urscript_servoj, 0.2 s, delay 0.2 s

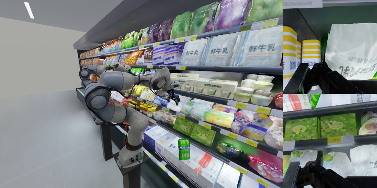R joints -3 -62 -7 -159 -5 126 -5, 351 -428 671, 47 -2 -88, 3 100 -1, 88. L joints -25 -53 24 -149 58 154 -45, 484 380 815, 88 7 -47, -8 100 0, 74. Camera -353 -946 993, 56 78 -27, 81 -58 0
servoj([-0.0475, -1.0803, -0.1287, -2.7723, -0.0838, 2.1937, -0.0846]) # right
rq_move(0) # right
servoj([-0.4446, -0.9236, 0.4195, -2.6036, 1.0158, 2.6945, -0.7782]) # left
rq_move(42) # left

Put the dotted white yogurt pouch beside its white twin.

servoj([-0.4637, -0.9356, 0.4277, -2.6013, 0.9866, 2.6873, -0.7370]) # left
rq_move(158) # left
